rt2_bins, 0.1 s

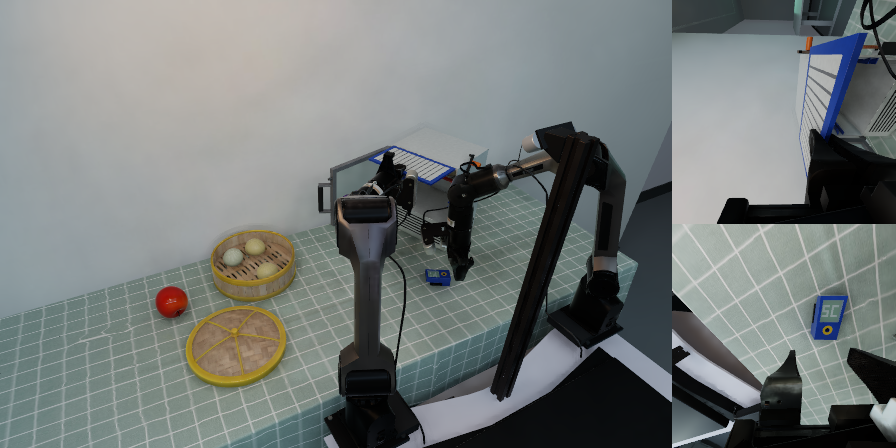R 239 -98 67, -6 -5 -100, 88 -47 -3, 69. L 403 -24 280, 49 -87 -1, -1 0 -100, 5. Camera -441 580 841, 73 -37 -58, -45 -89 0

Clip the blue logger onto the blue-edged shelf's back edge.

0 128 128 128 128 128 128 73 128 128 128 128 128 128 255
